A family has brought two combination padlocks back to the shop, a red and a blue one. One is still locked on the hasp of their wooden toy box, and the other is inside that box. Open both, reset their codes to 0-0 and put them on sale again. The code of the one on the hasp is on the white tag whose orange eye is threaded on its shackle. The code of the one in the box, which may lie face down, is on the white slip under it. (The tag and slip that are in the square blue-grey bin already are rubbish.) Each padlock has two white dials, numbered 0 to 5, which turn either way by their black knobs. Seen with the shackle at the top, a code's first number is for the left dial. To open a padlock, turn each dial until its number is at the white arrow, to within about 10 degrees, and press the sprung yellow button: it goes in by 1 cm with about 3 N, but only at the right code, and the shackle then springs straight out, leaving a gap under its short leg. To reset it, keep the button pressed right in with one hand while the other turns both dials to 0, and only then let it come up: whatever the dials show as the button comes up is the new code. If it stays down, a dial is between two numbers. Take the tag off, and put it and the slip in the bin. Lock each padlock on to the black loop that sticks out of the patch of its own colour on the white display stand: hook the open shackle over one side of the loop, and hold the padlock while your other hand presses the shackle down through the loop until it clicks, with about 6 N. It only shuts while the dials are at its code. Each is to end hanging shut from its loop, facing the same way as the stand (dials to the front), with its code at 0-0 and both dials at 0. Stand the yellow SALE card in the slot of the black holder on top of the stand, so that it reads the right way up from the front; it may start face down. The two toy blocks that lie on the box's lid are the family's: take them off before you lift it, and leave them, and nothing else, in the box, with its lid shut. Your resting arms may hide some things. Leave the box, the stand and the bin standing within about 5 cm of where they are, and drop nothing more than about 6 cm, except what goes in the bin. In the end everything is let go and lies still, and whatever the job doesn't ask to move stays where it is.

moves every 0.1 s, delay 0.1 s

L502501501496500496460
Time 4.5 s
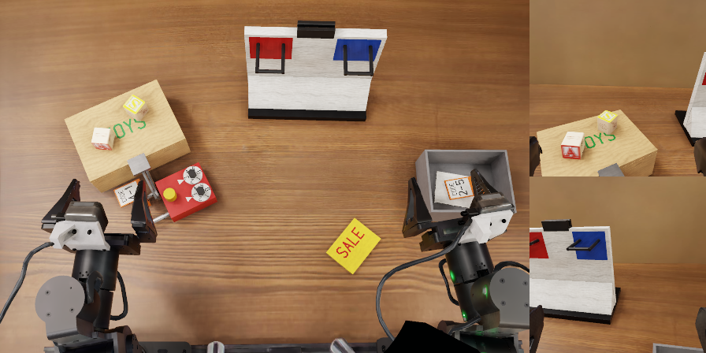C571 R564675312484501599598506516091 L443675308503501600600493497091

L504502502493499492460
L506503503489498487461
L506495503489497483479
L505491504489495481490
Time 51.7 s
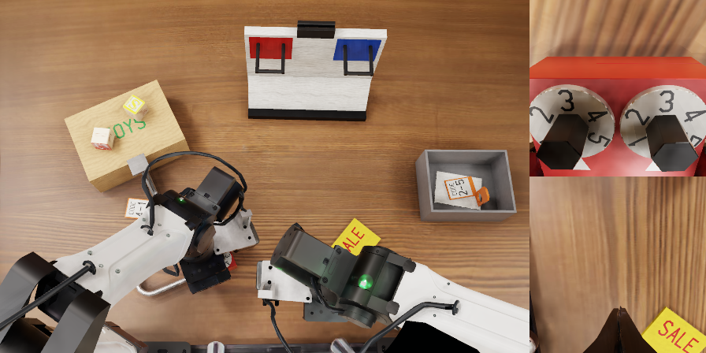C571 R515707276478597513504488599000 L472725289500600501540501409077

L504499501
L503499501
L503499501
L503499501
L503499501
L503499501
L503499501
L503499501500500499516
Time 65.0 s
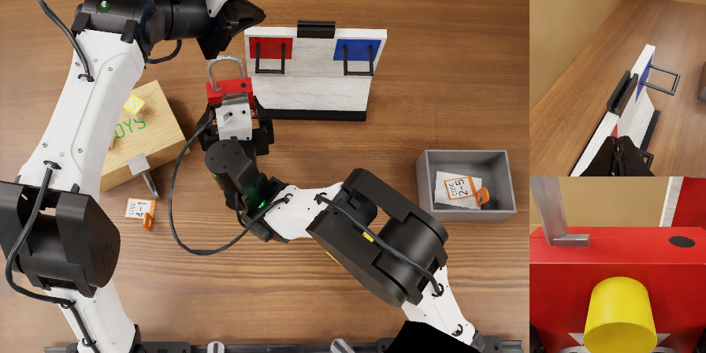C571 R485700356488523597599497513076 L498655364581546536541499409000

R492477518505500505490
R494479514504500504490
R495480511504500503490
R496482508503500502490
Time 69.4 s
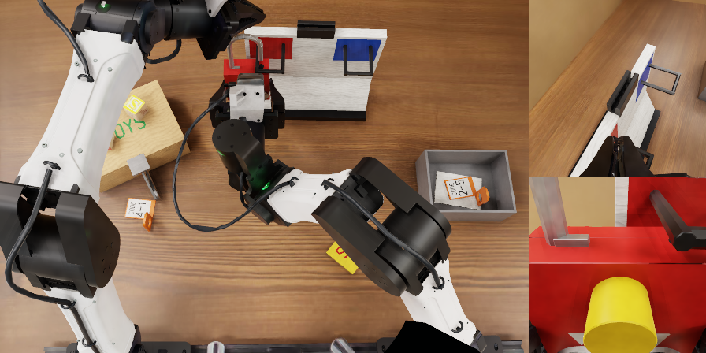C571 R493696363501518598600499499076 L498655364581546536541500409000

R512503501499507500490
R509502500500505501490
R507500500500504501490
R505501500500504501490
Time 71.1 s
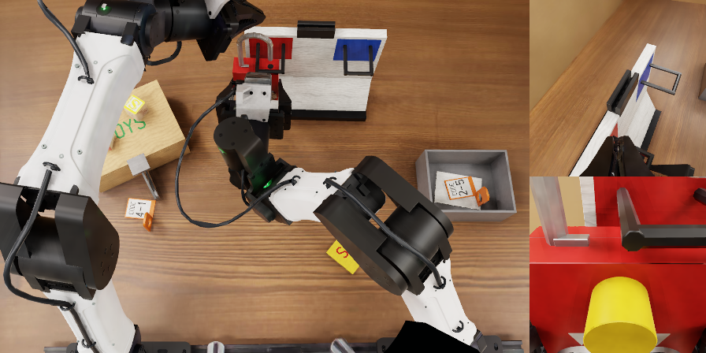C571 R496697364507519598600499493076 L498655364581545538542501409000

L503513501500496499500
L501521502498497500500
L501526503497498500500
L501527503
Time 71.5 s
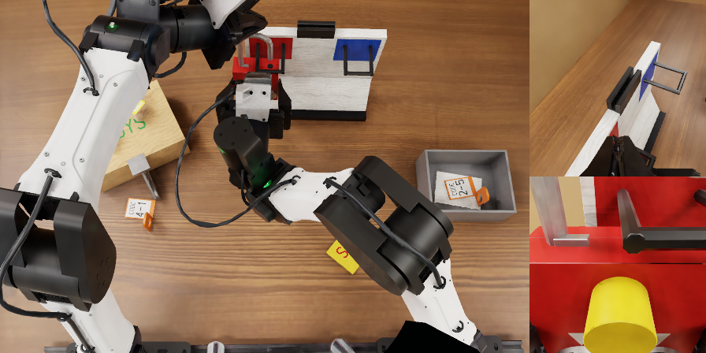C571 R496697364507519598600499493076 L499660364580545541545501411000

L501530504498499501500
L501532503496499501500
L501535503496499501500
L501534503496499501500
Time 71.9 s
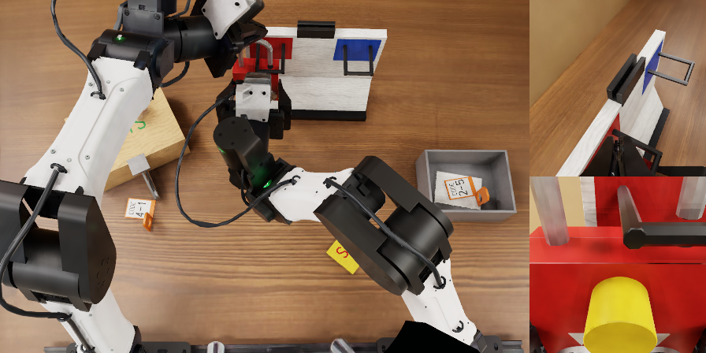C571 R496697364507519598600498493076 L499665365580543542545503411000

L501533502495500501500
L500530502494499502500
L500528502494499502500
L500527502494499502500
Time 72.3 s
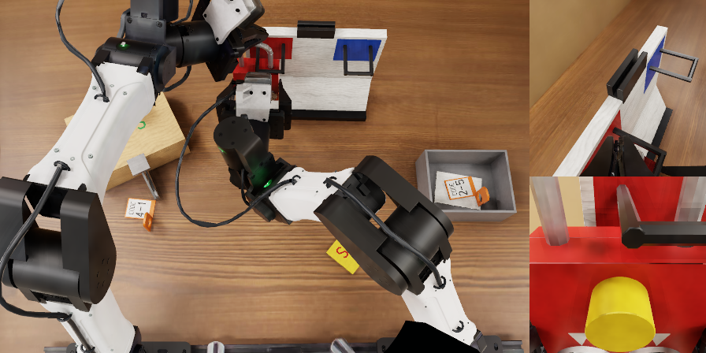C571 R497697364507520598600498493076 L499667365580542542545504411000

L500527502494499502500
L500526502494499502500
L500526502494499502500
L500525502494499502500
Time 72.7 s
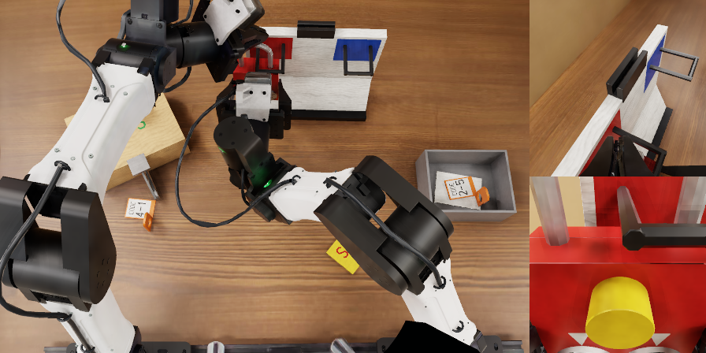C571 R496697364507519598600499493076 L499667365580542542545503411000

L500523502494499502500
L500502502498500501500
L500484501500500501500
L500473501
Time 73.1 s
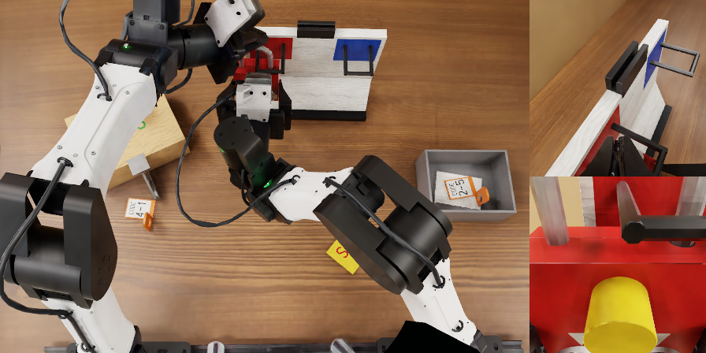C571 R496698364507519598600499493076 L499669364580544541545500411000

L500464503503500500500
L501463505506500499500
L501462506508500498500
L502469506507500498500
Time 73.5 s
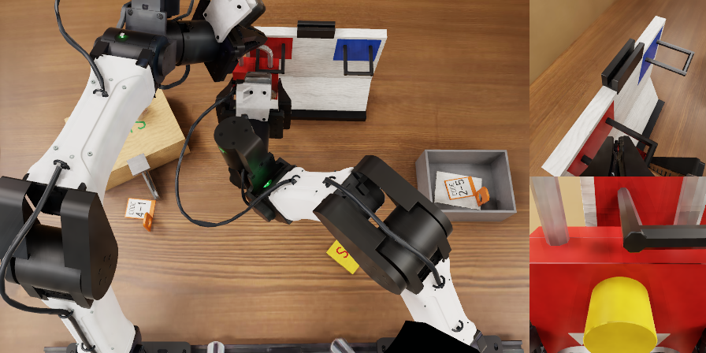C571 R496697364507519598600499493076 L498667363578548539546497411000

L502474505506501498500
L502478505506501498500
L503479505506501498500
L503480505505501498500
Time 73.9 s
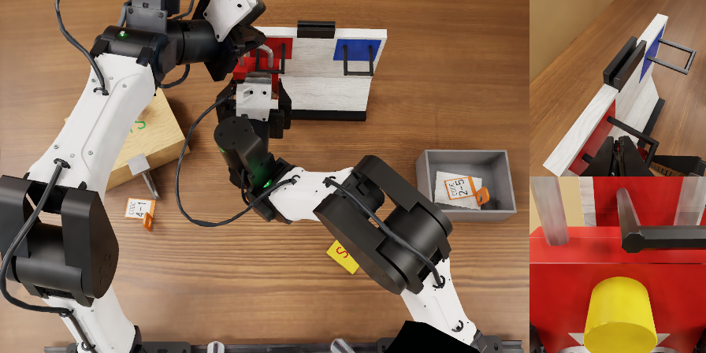C571 R496697364507519598600499493076 L498668364578549539547496412000

L503482504505502498500
L503481504505502498500
L503480504505502498500
L503479504505501497500
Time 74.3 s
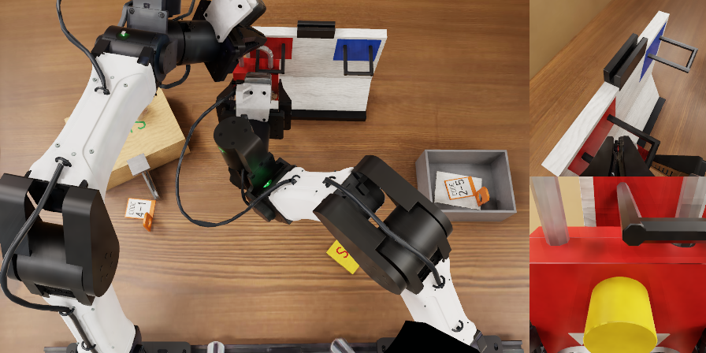C571 R496698364507519598600498493076 L498669364578550539547496412000

L502479504506501497500
L502479504506501497500
L502479503506502498500
L502480503505502498500
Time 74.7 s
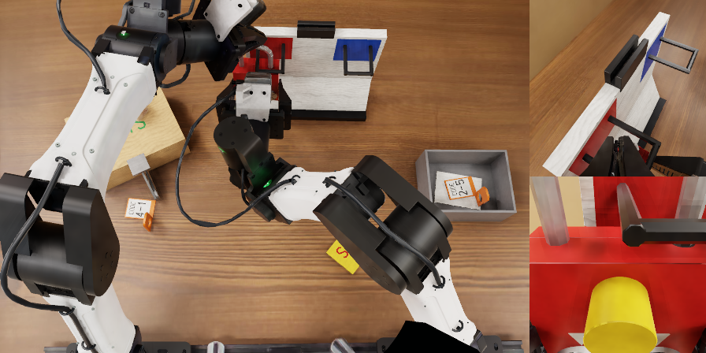C571 R496697364507519598600499493076 L498668364578549539547496412000

L502481503505501498500
L502487500503501498500
R501503499 L501493499
R501502499 L501493499
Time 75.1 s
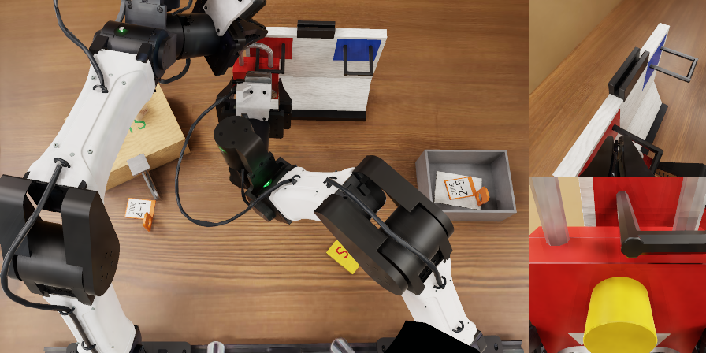C571 R496696364507519598600499493076 L499665365579547540546498411000

R501503499 L500494499
R501503499 L500494500
R501503499 L500495500
R501503499 L500495500
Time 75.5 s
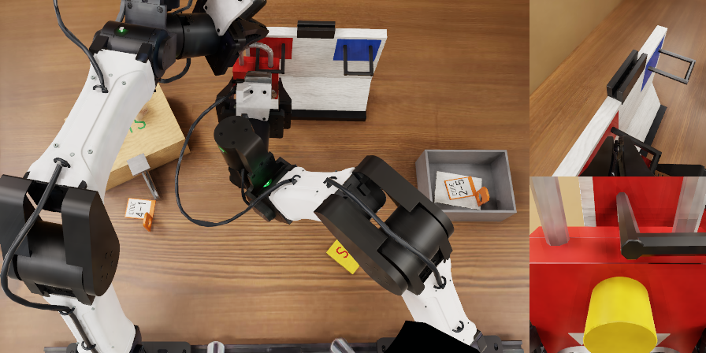C571 R496696364507519598600499493076 L499664365579546540546499411000

R501503499 L500496500
R501503499 L499496500
R501503499 L500496499
R501503499 L499496499
R501503499 L499497499
R501503499 L499497499
R501503499 L500497499
R501503499 L500498499
R500502500
hold
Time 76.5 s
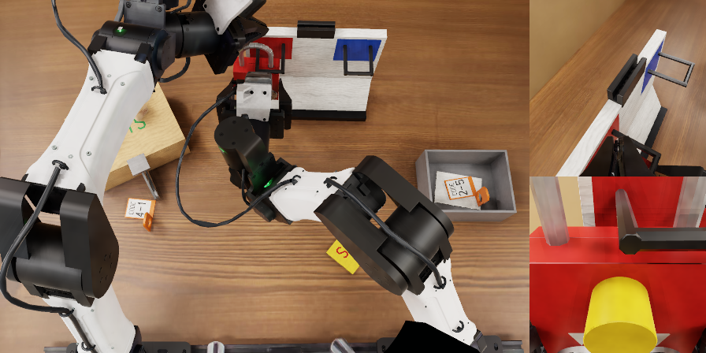C571 R497697364507519598600499493076 L499663365579546540546499411000

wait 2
R502510498
R504519497500499498490
R504521497499498497490
R503529497498498495490
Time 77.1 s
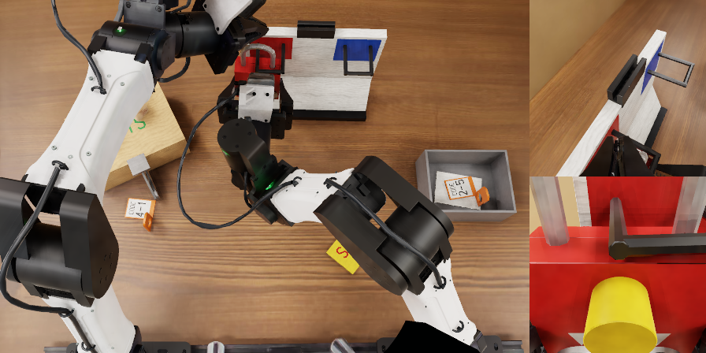C571 R497696363507516599600502493076 L499663365579546540546499411000

R501534498497497495490
R501537498497496495490
R500533499496497495490
R500530500496497495490
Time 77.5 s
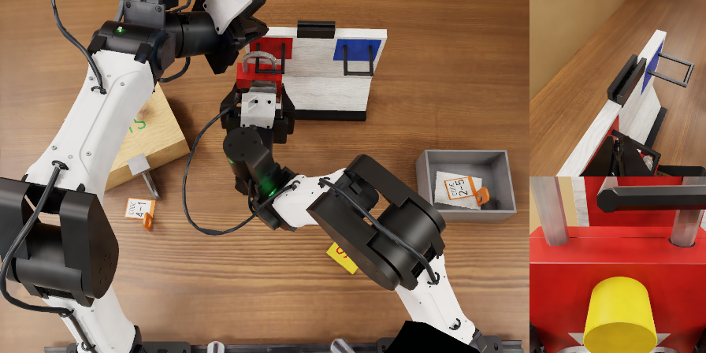C571 R498700363505515599600500494076 L499663365579546540546499411000

R500527500497497496490
R500527500498497497490
R499523502498497497490
R497519503498497498490
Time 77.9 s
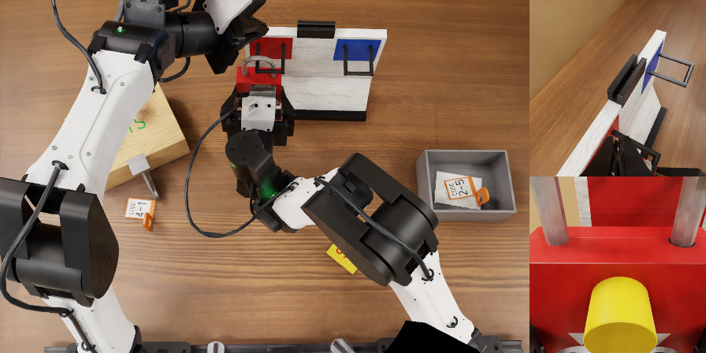C571 R497702363505513599600500495076 L499663365579546540546499411000

R497516503497498498490
R498516503497498498490
R498515503497498498490
R498515503498498498490
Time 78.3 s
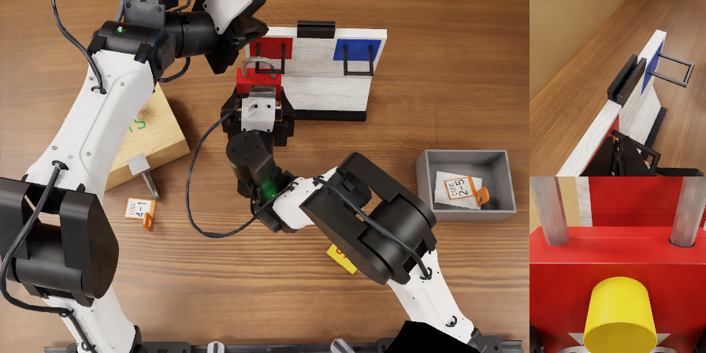C571 R497702363504513599600500496076 L499663365579546540546499411000

R497515502498498498490
R497515502498498498490
R498512502
R498505503
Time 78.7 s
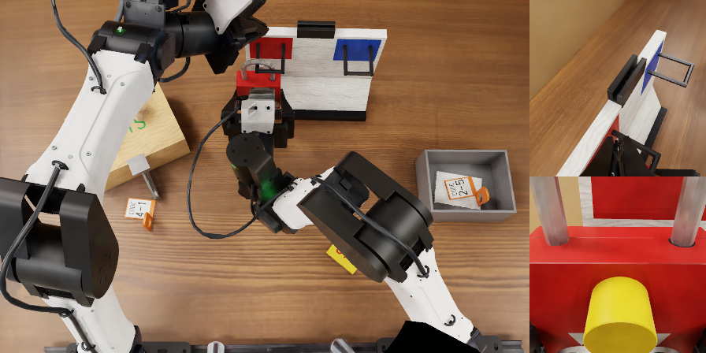C571 R497706363503515599600498497076 L499663365579546540546499411000

R498499503
R498497502
R498498501
R499499501
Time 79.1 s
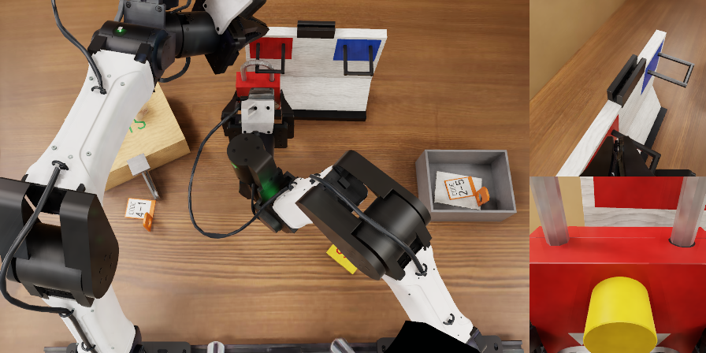C571 R497706363503515599600498498076 L499663365579546540546499411000

hold
hold
hold
R500499500500500501516 L493496497
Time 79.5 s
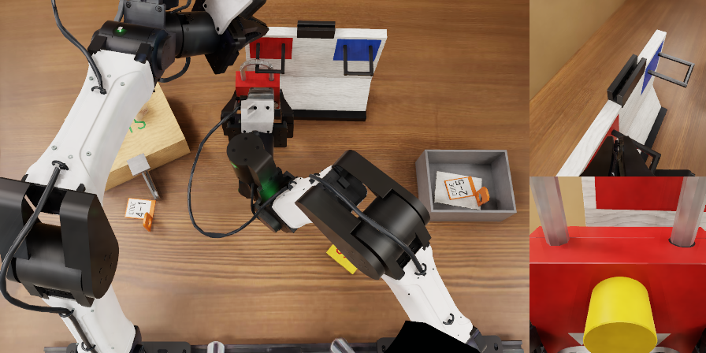C571 R497706363503515599600498498076 L499663365579546540546499411000

R500499500500500500516 L486490494
R499493491500500501512 L475483489499500501500
R500491481500500501500 L467476486500499501500
R502492482 L472476494503499500500
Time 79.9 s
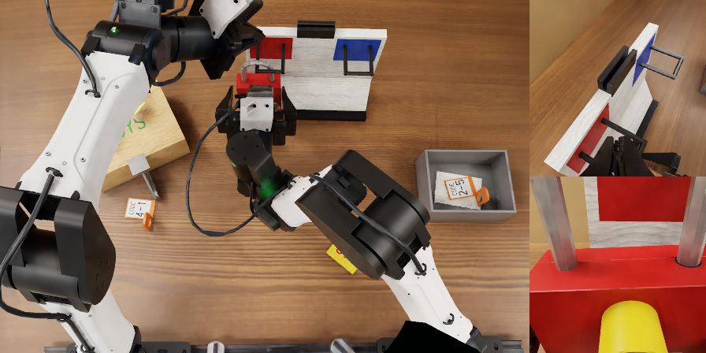C571 R497704364503514599600499497090 L495663360578551538547494412000

R502491470 L472484495501497501540
R501493459498499500500 L471497491495494503540
R502495465 L475500495496495503540
R500495470497497498460 L470505497494491505519
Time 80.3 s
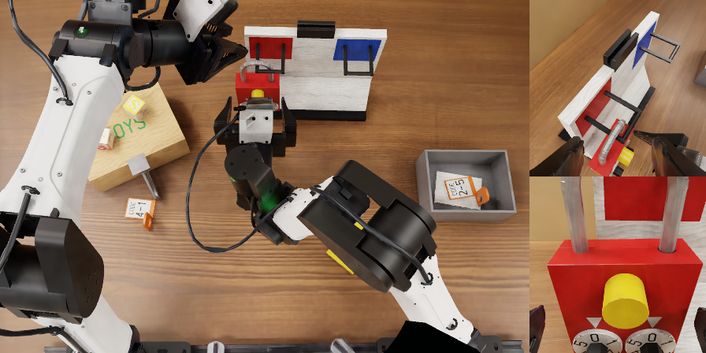C571 R495702355500513599600500500090 L487660357575553539551491415049

R502499473495494495460 L466514495490487508509
R499502474493488491474 L459519494487484510500
R492501477491483489492 L456521493486482511500
R488502480490479488500 L455521495485481511500
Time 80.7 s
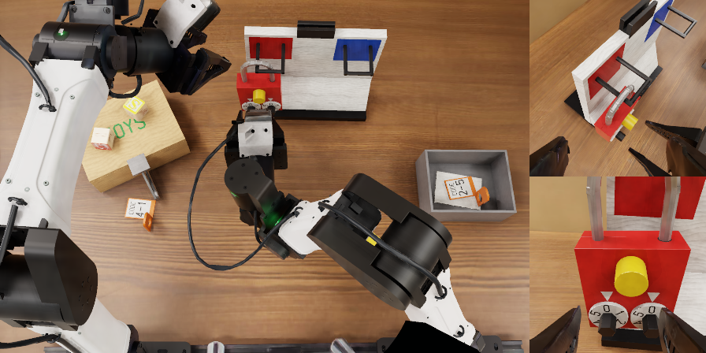C571 R495701350494519598600493507044 L478664354565565540562486423057

R487502480490477488500 L455520496485480511500
R488504481490477488500 L455523497485481511500
R487505481490477487500 L455525498485482511500
R493505485492483490500 L465519500489486509500
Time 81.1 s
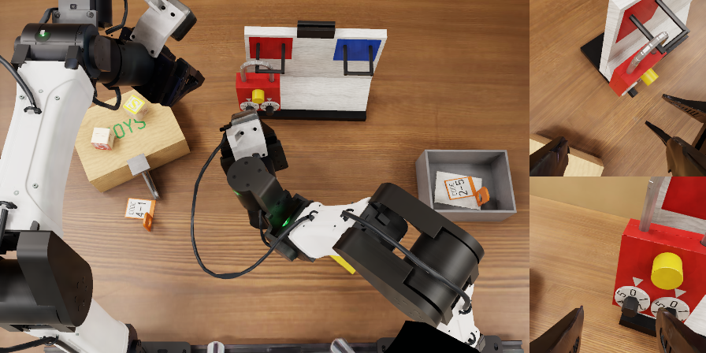C571 R489701346477531592594483530044 L467671350550578538576482437057

R491501486493482491500 L464519500488486509500
R489498487492481491500 L461522498485484510500
R488497486492478490500 L454525498483482512500
R485493486492477490500 L452527498483481513500
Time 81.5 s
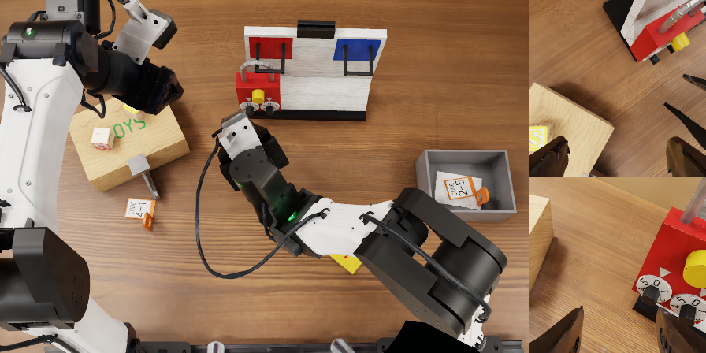C571 R487703342465545582584476549044 L456676346535589530586482453057

R482491485492476491500 L451528497483482514500
R480491484492476492500 L451528495483482514500
R480491482492476493500 L450528495483482515500
R479492480492475493500 L449528494482483515500
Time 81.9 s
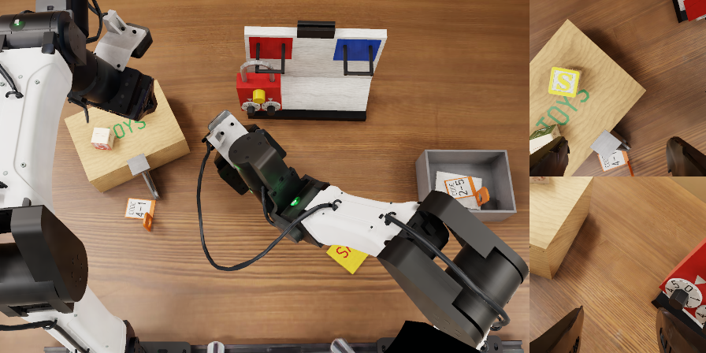C571 R482704339456557569570473566044 L446682343520596519594486469057

R484491484495482497500 L462520498488487511500
R484496483494482497500 L461521497488488511500
R485503480490481495500 L459521494486487512500
R488502484492485496500 L465519496488489510500
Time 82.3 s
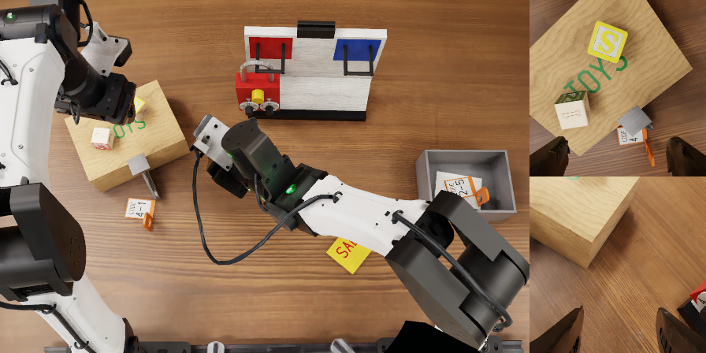C571 R478704334449566555554476580044 L436687340508599508598493481057

R484501483492483497500 L473526496490491508500
R483507478489481495500 L481531495492494505500
R479509474487478495500 L484521497495495504500
R477510471486476495500 L487511497497496503500
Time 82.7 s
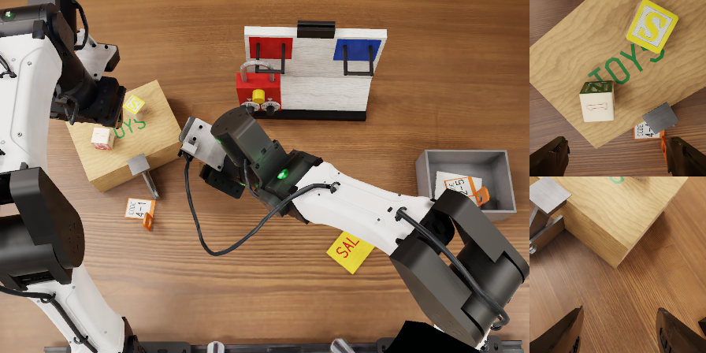C571 R473703330444573540540481590044 L431692340502600503599499487057

R475510468486475495500 L489505499498497502500
R474509468486475496500 L490506499498497501500
R470508464489479498500 L491506499497497501500
R466508458490482499500 L491506499498497501500
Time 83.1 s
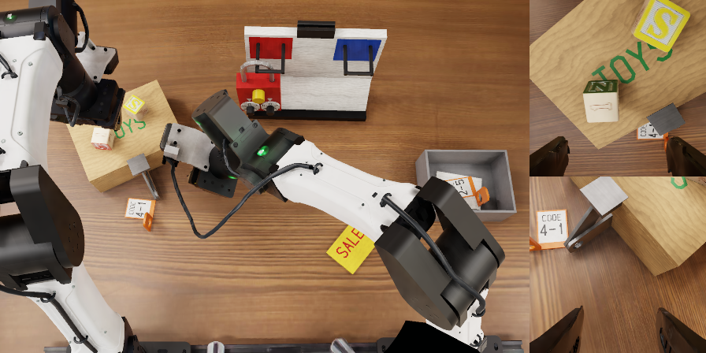C571 R464704323442580517518492598044 L431692340501600504599500487057

R471509460492486498500 L491505499498498501500
R473511462493491498500 L491506499498498501500
R476513467494495499500 L492505499498498501500
R478514468494497498500 L495505499
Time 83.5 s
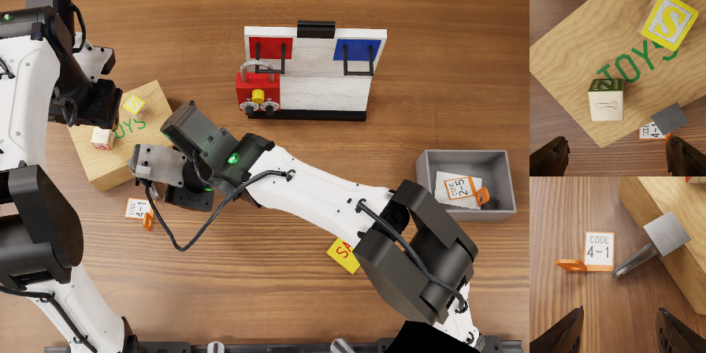C571 R455704314441580509508495600044 L429692340500600503599500489057

R482514472494498498500 L498505500
R488511480495500498500 L499504500
R492515487496501498500 L500502500
R494518492497501498500
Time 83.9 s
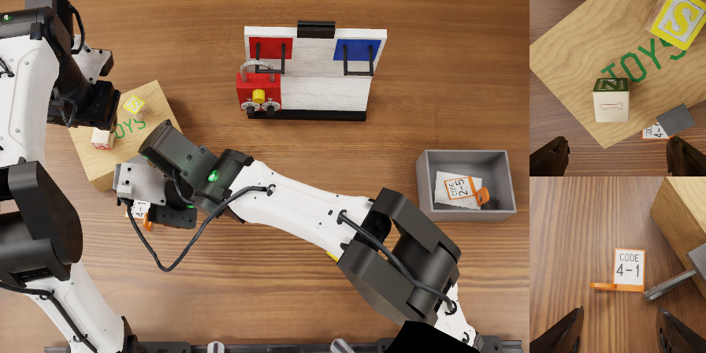C571 R450706309440580506506497600044 L429694339500600502599501489057

R496520492497501497500
R497520491497500497500
R497516491497500497500
R500516490497500496500
